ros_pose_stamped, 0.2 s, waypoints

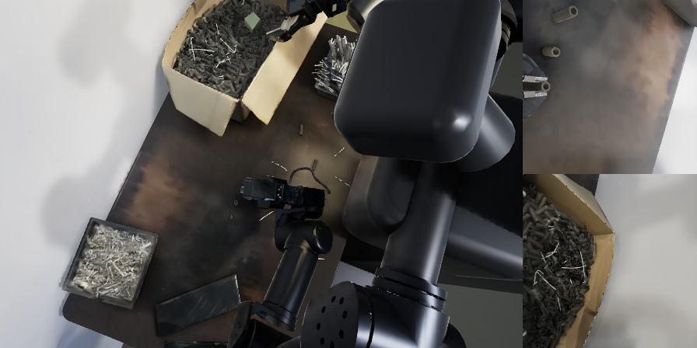R 354 -334 267, 78 20 -59, 27 -96 2, 107. L 265 35 40, 71 5 -70, 22 -96 16, 8. Camera 162 197 953, 9 -23 -97, -93 -36 0
right_pose: {position: {x: 0.3541, y: -0.3337, z: 0.2668}, orientation: {x: -0.882, y: -0.126, z: -0.452, w: 0.051}}
right_gripper: {position: 0.1066}
left_pose: {position: {x: 0.2654, y: 0.0346, z: 0.0398}, orientation: {x: 0.912, y: 0.136, z: 0.385, w: 0.031}}
left_gripper: {position: 0.0082}

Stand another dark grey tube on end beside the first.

left_pose: {position: {x: 0.2658, y: 0.0347, z: 0.0337}, orientation: {x: 0.892, y: 0.089, z: 0.444, w: 0.019}}
left_gripper: {position: 0.0000}
